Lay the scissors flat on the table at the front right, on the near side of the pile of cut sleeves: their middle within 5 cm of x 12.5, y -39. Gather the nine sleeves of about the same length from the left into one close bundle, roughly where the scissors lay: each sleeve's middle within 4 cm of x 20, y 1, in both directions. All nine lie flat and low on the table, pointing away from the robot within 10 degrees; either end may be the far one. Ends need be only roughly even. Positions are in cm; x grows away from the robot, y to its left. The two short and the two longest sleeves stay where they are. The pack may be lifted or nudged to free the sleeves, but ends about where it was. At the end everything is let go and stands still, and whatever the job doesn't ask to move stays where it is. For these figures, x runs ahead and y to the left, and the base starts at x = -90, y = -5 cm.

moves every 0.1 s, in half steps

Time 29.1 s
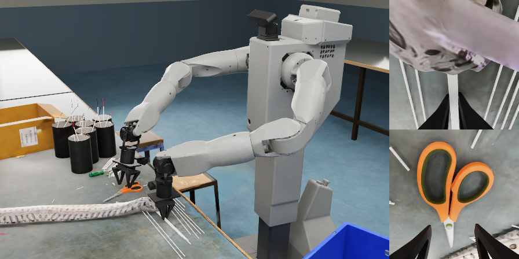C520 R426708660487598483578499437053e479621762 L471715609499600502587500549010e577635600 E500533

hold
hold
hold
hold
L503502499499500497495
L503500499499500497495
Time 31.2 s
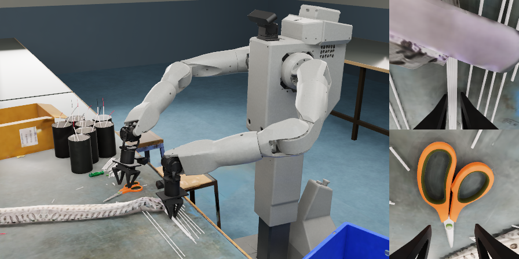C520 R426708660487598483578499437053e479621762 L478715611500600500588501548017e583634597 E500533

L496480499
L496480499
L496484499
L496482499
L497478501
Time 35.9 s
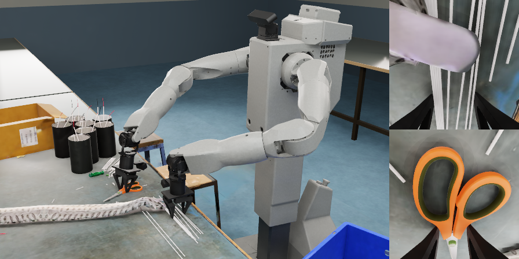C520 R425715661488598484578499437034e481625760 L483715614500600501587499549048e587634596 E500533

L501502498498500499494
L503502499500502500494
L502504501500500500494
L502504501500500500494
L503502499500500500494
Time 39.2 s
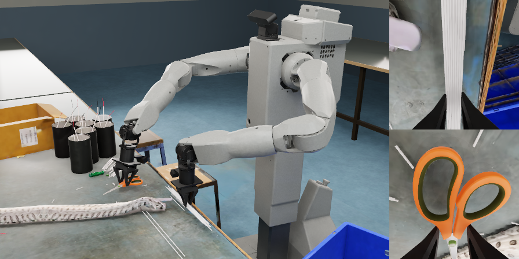C520 R426707660487598483578499437034e479620763 L491706618501600501588499547018e594630592 E500533

R495492502 L496474494
R497494501 L499480497
R497494501 L497480497
R497494501 L497478497
R497494501 L500484496
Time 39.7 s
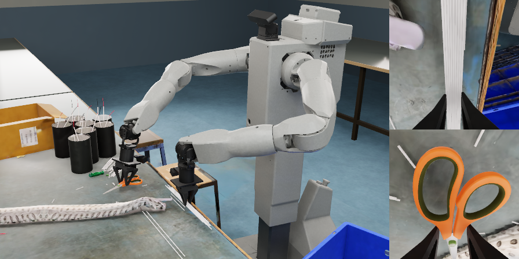C520 R426707661487598483578499437034e478620763 L492705618501600501588498548018e594629592 E500533

R498496499 L500488496
L496490499
L496492500
L499496502
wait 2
R501498524500516500490 L492484505500516500500
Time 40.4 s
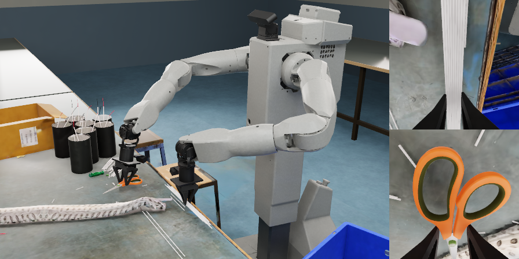C520 R426707661486598484577500436034e478620765 L492704618501600501588498547018e594628592 E500533

R502498550500532500490 L485472511500532500500
R501498565499538497490e491540578 L462462520499540502500
R495502573499538497490e495552580 L449460532499540502500
R501516574499540497490 L439476541499540502500
R508524578501540496490 L438490544499540502500
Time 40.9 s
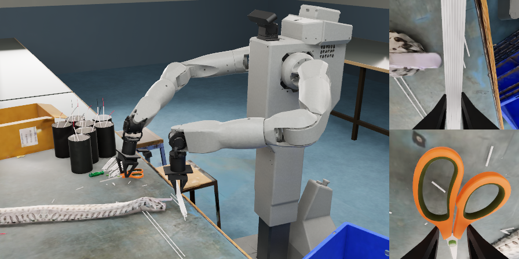C520 R425705676481598489551500414034e476626780 L482696623500600501599500515018e585626594 E500533

R508512568499538497490e506542562 L438500544499540502500
R506504562499538497490e508546561 L439502547500540500500
R506504562499538497490 L437500546500540500500
R507512571501538498490 L433494545500540500500
R504508568500538500490 L433496547500540500500
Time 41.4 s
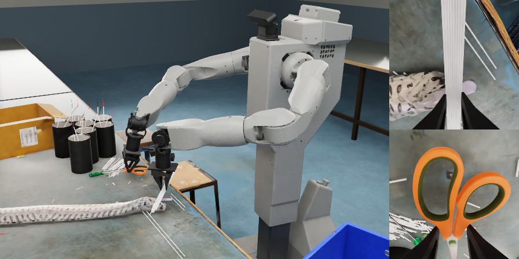C520 R426706692479598496520500402034e477632793 L467698634501600501598499480018e569627601 E500533

R503502565498540499490e510526551 L433496547499540502500
R501498563498538499490e512524547 L434498547499540502500
R504502562499538497490 L436500548498540499500
R507510569501538496490 L435498546498540499500
R504506566501538498490 L432496549500540500500
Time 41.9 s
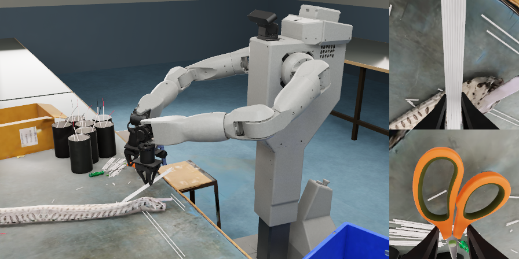C520 R427705707479598503485500401034e479636805 L452697644501600500585499447018e554627611 E500533

R503502563500538500490 L434496549500538500500
R501500565500540500490 L434496547499538502500e442508557
R503500563500540500490 L440498545499540502500e448510557
R503500565500538500490 L444500545502540501500
R504502566500538500490 L455516538503538499500
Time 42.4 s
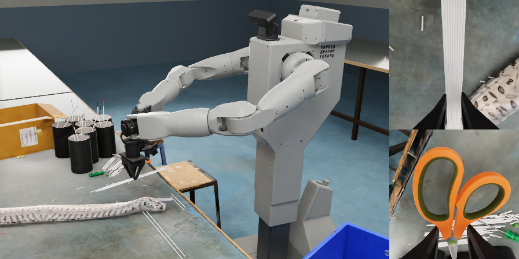C520 R427705721481598509455500410034e481637814 L438696653500600500564500423018e542628623 E500533

R504502566501538498490 L462526530500538500500
R501502565499538497490 L475532520498540499500
R498500561498540499490 L486534514498540499500
R488506568500530500490 L496542509501522498500
R483510573500518500490e509482544 L502552505
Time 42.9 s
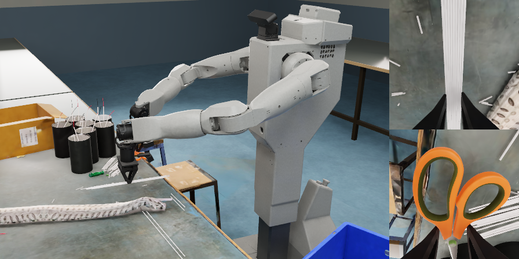C520 R427705738486598514429500430034e484637825 L431704658499600500537501407018e535630631 E500533

R483510560500512500490e507480537 L504546500
R472508560501506503490 L506536500
R464508559 L504526501
R461510562 L500524504
R473508547 L500516504
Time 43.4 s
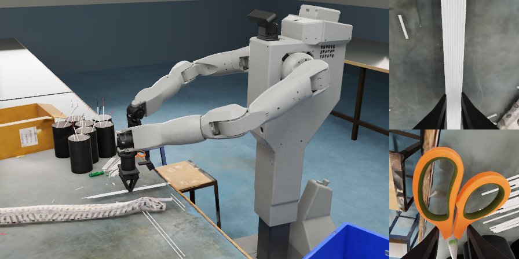C520 R420708753486598515426500432034e486634833 L432712657500600500538500407018e535634633 E500533

R479518537 L500512504
R483528528 L503514503
R489530517 L503512503
R495526513 L503510503
R499518504 L502506501
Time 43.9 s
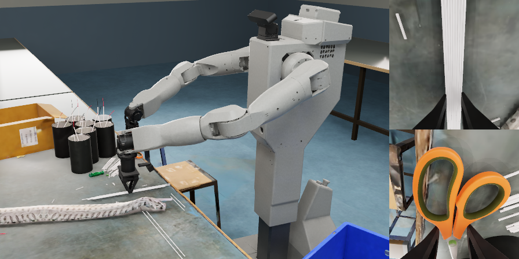C520 R417713758486598515426500433034e488636835 L432713657500600500538500407018e535635634 E500533

R500512500 L502504501
R498508499500500500516 L503504503500500500514
R498504499500500500516 L503504503500500500511
R499502497500500500515 L502504501500500500506
R501502496
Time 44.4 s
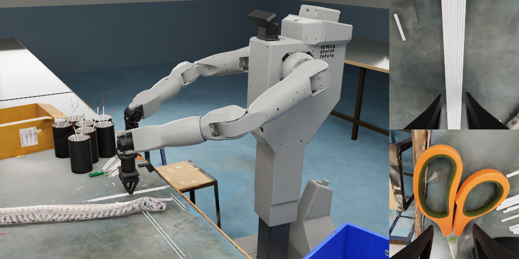C520 R417714759486598515426500433048e488636835 L432714657500600500538500407028e535635634 E500533

R501502496
hold
hold
R500476500 L500480500
R500450500 L500462500
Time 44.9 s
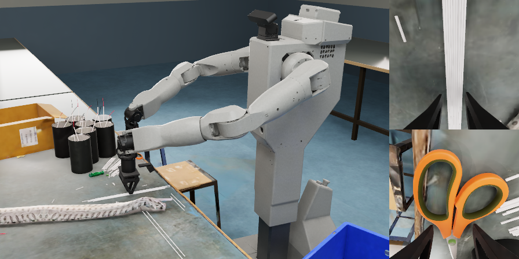C520 R418714758487598516426501433049e488635835 L433714658501600500537499407028e536634633 E500533

R516422493 L507430503
R525398486 L511404500
R531404482 L523396500
R535422481 L536404506
R523458492 L529446503
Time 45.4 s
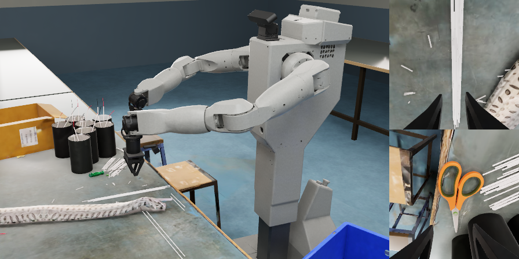C520 R424695754486598515426500433049e487629838 L437695661500600500537500407028e539626625 E500533

R509484499 L510480495
R500498506 L503502493
R499498508
R500498506
R500498506
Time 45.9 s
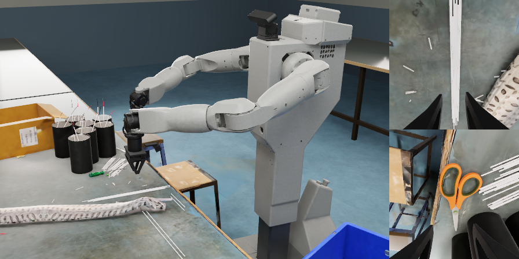C520 R425693753486598514426499432049e487628838 L439693660500600501537501407028e540625623 E500533

hold
hold
hold
hold
hold
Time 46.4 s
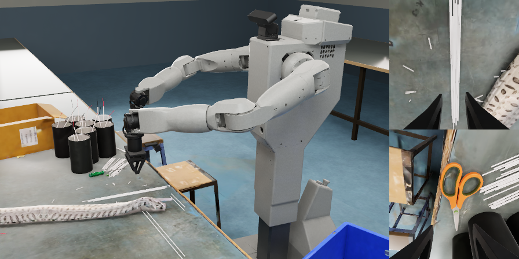C520 R425693753486598515426499433049e487628838 L439693660500600501537501407028e540625623 E500533

hold
hold
hold
hold
hold
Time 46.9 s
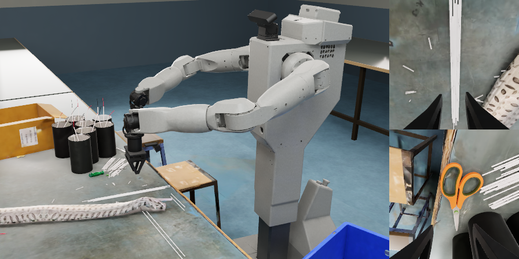C520 R425693753486598515426499433049e487628838 L439693660500600501537501407028e540625623 E500533

hold
hold
hold
hold
